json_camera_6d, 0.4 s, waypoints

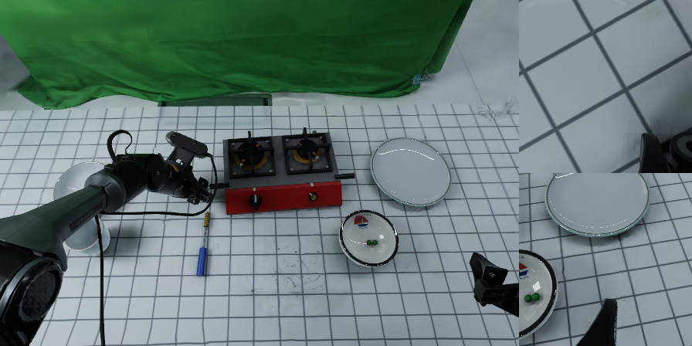R 358 135 483, 13 -32 94, 99 15 -8, 74. L -143 30 738, 20 15 97, 87 42 -25, 41. Camera 676, 0 -49 -87
{"right": {"position": [0.358, 0.135, 0.483], "rotation": [0.111, -0.937, -0.332, 0.986, 0.147, -0.085], "gripper": 0.074}, "left": {"position": [-0.143, 0.030, 0.738], "rotation": [0.447, -0.893, 0.050, 0.872, 0.423, -0.246], "gripper": 0.041}}

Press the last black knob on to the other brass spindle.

{"right": {"position": [0.357, 0.136, 0.481], "rotation": [0.112, -0.937, -0.330, 0.985, 0.149, -0.087], "gripper": 0.075}, "left": {"position": [-0.143, 0.028, 0.736], "rotation": [0.444, -0.895, 0.046, 0.875, 0.422, -0.239], "gripper": 0.000}}
